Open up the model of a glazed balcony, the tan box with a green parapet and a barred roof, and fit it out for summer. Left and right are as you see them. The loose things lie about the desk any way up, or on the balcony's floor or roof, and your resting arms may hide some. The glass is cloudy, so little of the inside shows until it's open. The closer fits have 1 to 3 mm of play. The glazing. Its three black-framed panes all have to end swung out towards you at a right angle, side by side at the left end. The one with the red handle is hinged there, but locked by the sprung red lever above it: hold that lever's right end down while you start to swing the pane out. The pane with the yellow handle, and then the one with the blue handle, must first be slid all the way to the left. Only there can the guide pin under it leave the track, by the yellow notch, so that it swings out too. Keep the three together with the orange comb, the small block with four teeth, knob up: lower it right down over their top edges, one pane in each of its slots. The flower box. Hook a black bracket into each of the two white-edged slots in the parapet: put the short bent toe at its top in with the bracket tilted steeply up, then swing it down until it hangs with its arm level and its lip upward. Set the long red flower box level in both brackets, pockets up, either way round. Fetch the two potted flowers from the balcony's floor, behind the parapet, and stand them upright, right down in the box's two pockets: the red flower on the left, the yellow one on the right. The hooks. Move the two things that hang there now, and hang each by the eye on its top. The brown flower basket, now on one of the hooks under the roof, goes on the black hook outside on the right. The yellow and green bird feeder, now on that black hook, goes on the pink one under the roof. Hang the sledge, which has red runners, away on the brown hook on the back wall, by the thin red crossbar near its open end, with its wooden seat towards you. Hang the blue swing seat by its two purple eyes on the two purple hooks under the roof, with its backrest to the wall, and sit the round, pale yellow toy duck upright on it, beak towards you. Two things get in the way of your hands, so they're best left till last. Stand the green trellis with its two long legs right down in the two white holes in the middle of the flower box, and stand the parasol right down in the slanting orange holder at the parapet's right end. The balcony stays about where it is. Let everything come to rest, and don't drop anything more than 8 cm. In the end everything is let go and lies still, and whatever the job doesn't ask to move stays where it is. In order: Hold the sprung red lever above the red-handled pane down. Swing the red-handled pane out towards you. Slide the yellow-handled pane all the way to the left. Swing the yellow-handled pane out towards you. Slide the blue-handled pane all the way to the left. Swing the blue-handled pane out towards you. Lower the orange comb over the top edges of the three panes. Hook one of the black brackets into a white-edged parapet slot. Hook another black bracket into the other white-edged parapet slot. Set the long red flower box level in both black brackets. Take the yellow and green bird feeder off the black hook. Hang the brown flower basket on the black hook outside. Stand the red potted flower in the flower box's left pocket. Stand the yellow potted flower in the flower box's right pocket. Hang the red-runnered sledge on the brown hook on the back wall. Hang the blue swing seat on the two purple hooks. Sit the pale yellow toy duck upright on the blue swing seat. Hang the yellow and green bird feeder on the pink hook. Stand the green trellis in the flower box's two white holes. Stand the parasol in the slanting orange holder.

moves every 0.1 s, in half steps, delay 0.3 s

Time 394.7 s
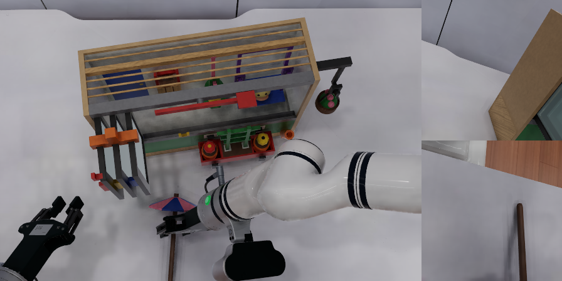C572 R486706274453588489414452486034e568603273 L447685284530550581590457493028e392602230

L494498501
hold
hold
hold
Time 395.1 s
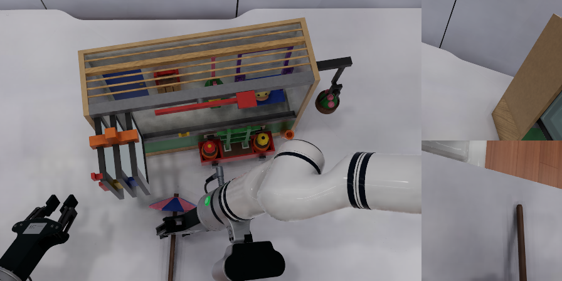C572 R486706274453588488414452486034e568603273 L445683284529550581591458494028e391601231

R502500500500500502500
R504502500500502504500
R508502503500504504500
R509502507501504506500
R509504507501504506500
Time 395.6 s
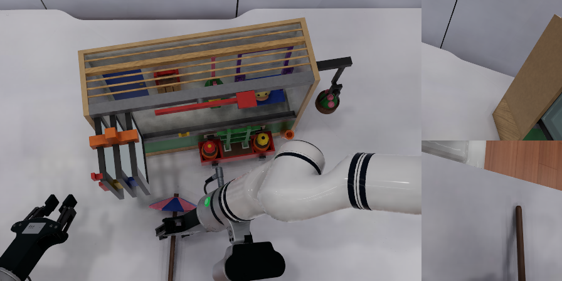C572 R486706273452587488414451486034e569604273 L445683284529550582591458494028e391600231

R509508507501506508500
R503508506501504506500
R502512504
R496510504
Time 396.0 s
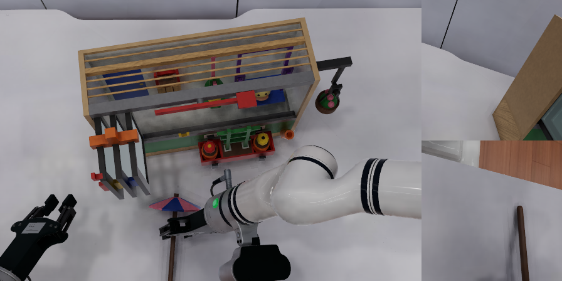C572 R487706274448585489416447488034e572605272 L445683284529550582591458494028e391600231

R492510499
R492510499
R492512499
R492512499
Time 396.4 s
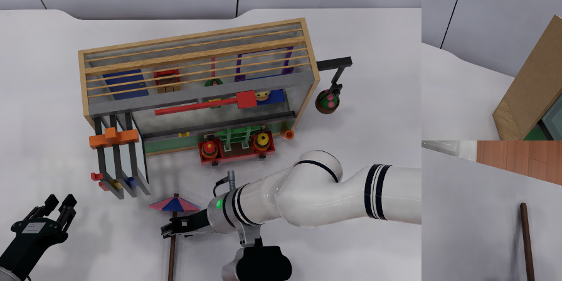C572 R487708274447584490416446489034e573608270 L445683284529550582591458494028e391600231

R492510499
R496506498
hold
R500502500500502500466
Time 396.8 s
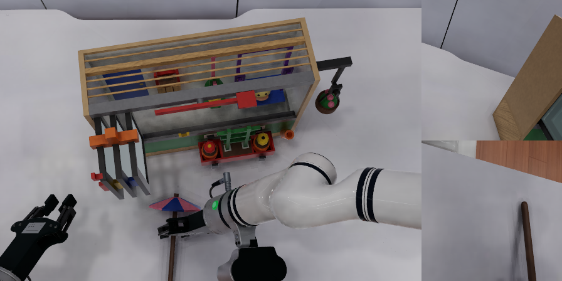C572 R485710274447584490417446489034e572610270 L445683284529550582591458494028e391600231

R500502500500500500466
R500500500500498500479
R500500502498502500493
R500502500500502500493
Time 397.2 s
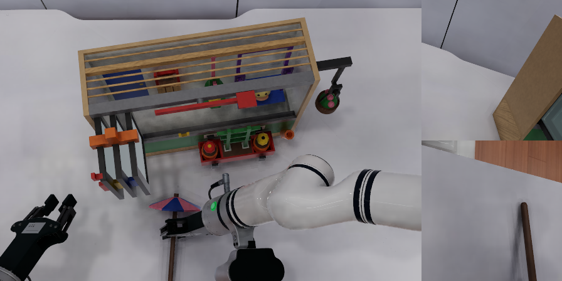C572 R485711274447584490417446490015e571610269 L445683284529550582591458494028e391600231

R500500500500500500493
hold
hold
R502488500
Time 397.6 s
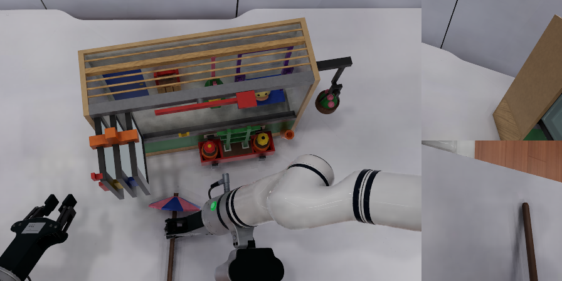C572 R485711274447584490416446490008e571610269 L445683284529550582591458494028e391600231

R502476500
R501464506
R501458508
R503472506
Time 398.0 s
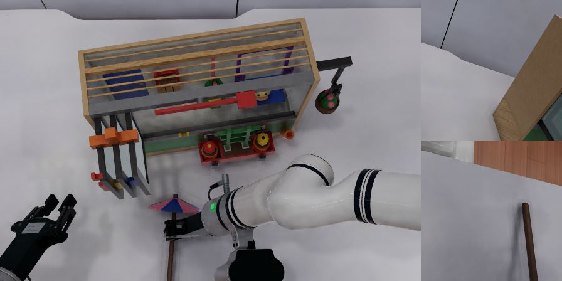C572 R485709273447584489416446491008e572609270 L445683284529550582591458494028e391600231

R503490506
R504500504
hold
hold
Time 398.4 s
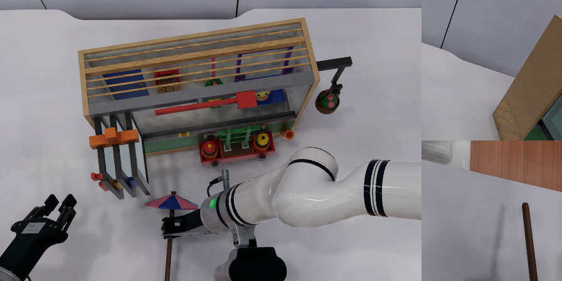C572 R484703273446584490417446490008e573604272 L445683284529550582591458494028e391600231

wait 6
R508482497506500501493
R517466492512500501493
R526458501526498503493
R519470510524496503493
R529472511528496501493
R540470517534502502493
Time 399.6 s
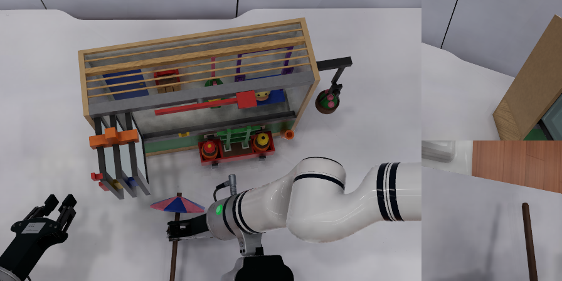C572 R487700272447584495416447489008e576601273 L445683284529550582591458494028e391600231

R550474518540502501493
R552478522538504500493
R548474523538504502493
R547474527538506500493
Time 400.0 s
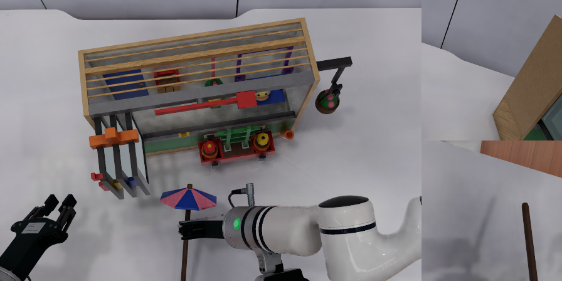C572 R493693276446583513417449476008e587604268 L445683284529550582591458494028e391600231

R547476525538506500493
R546476523538506500493
R545476525538506500493
R545476527536506500493
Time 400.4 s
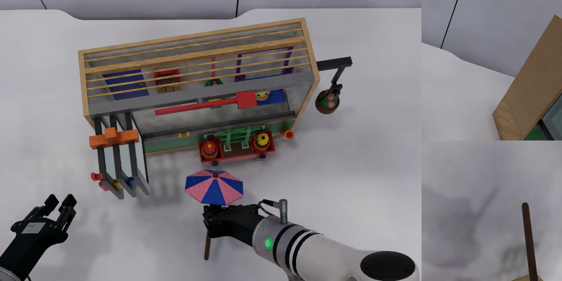C572 R502688282446575538417458464008e599613254 L445683284529550582591458494028e391600231

R545478525536506500493
R547480525538506498493
R548480523538506498493
R545480525538506498493
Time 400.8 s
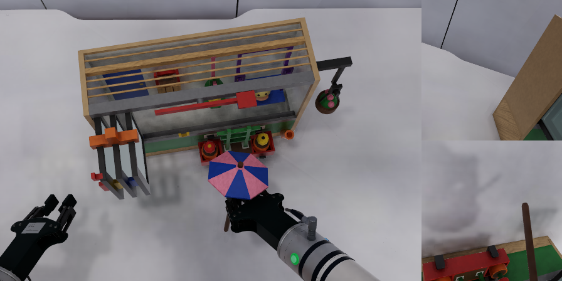C572 R511682289447561559415469456008e606619237 L445683284529550582591458494028e391600231

R544480523536506498493
R542482523536504498493
R539482525539504496493
R539482527541506495493
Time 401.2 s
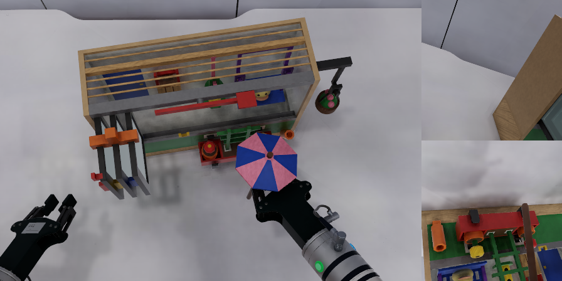C572 R521677295451542576413483454008e609622219 L445683284529550582591458494028e391600231

R537478528539506496493
R520484518527502497493
R514488518522502498493
R516492518520504500493
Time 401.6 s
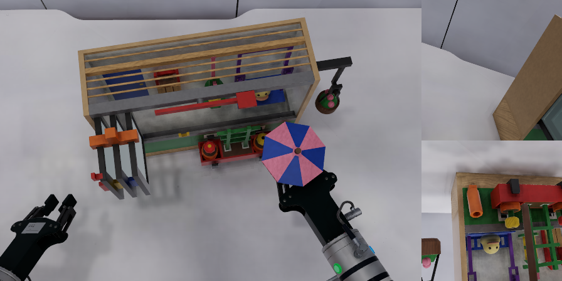C572 R530673301455521587411497455008e607624213 L445683284529550582591458494028e391600231

R516494520520504500493
R509496513514502500493
R503500510510500499493
R501504508506500501493
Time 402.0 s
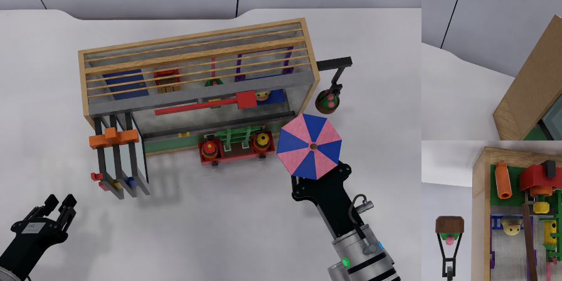C572 R535671305458507590410505457008e604627216 L445683284529550582591458494028e391600231

R499508508506500501493
R499508508506502503493
R499508510506502501493
R495506508
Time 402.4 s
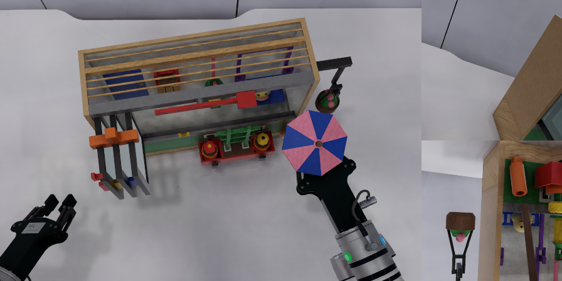C572 R537672307458502591409509459008e601629218 L445683284529550582591458494028e391600231

R496502504
R496498500
hold
hold
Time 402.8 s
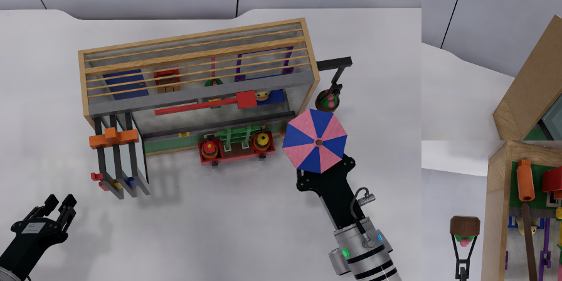C572 R538674308459499591409510460008e598631220 L445683284529550582591458494028e391600231

hold
R496504500
R496508500
R496508502
R498506502
R498506504
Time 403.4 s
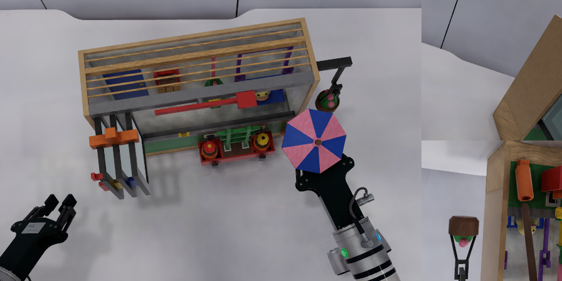C572 R537674308459499591409510460008e597631220 L445683284529550582591458494028e391600231

R498508504
R498506504
R498506502
R498510504
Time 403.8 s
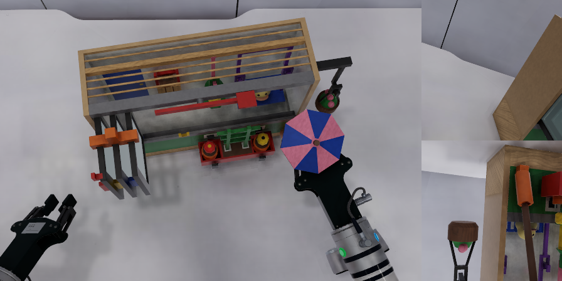C572 R537676309459499591409510460008e596632221 L445683284529550582591458494028e391600231

R497514506
R498510504
R498510504
R499512506
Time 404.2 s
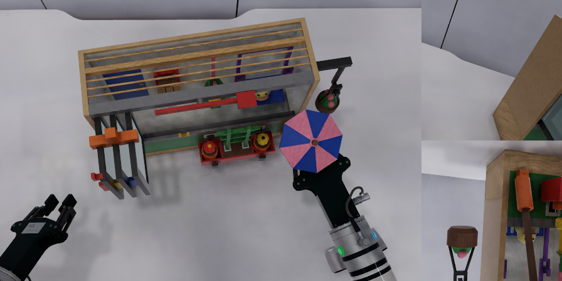C572 R537677310459499591409510460008e594633222 L445683284529550582591458494028e391600231

R497512506
R497512506
R497512506
R498510504
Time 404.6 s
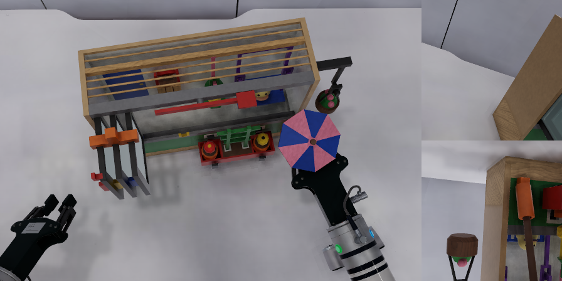C572 R537680310459499591409510460008e591634223 L445683284529550582591458494028e391600231

R498510504
R498510504
R498508504
R498508504
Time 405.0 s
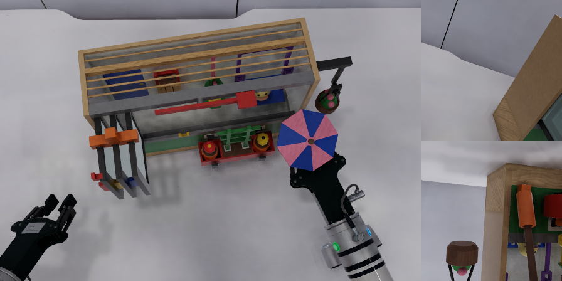C572 R537682311459499591409510460008e588635224 L445683284529550582591458494028e391600231

R498506504
R498506504
R498504502
R498504502
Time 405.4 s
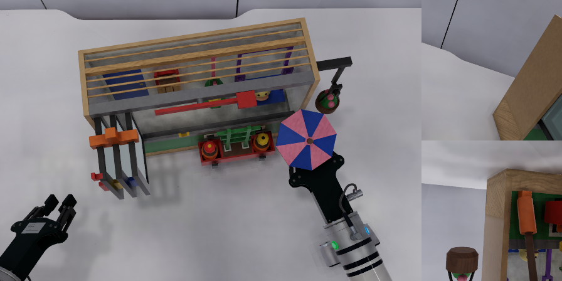C572 R536684312459499591409510460008e586636225 L445683284529550582591458494028e391600231

R500500500
hold
hold
hold
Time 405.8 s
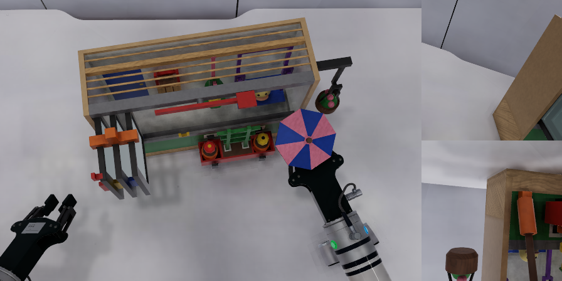C572 R536684312459498591409510460008e585637225 L445683284529550582591458494028e391600231

hold
R500500500502500500522
R500500500502500500522
R498500500500500500518
hold
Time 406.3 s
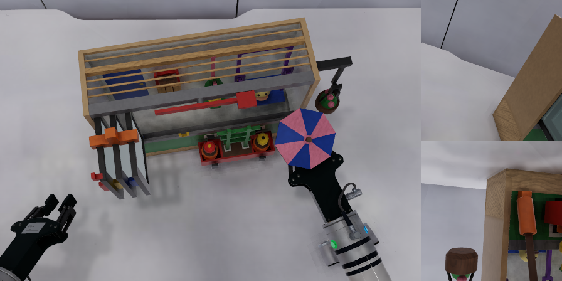C572 R536684312459498591409510460009e585636225 L445683284529550582591458494028e391600231

R504502500
R504502500
hold
hold
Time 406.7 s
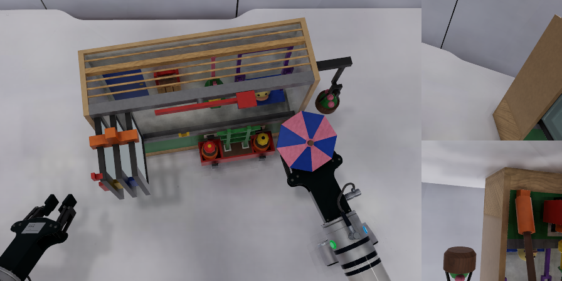C572 R536684312459498591409510459028e585637225 L445683284529550582591458494028e391600231

hold
R503500494
R505500489
R510500479
R513500473
R525502473492502497500
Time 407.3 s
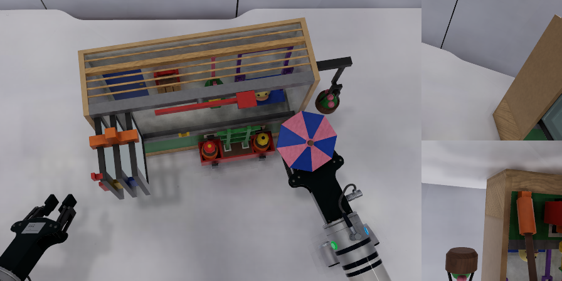C572 R536684311459498591409509460028e585636224 L445683284529550582591458494028e391600231

R537500476483502494500
R557502476471504489500
R569502478465504486500
R573500476463504486500
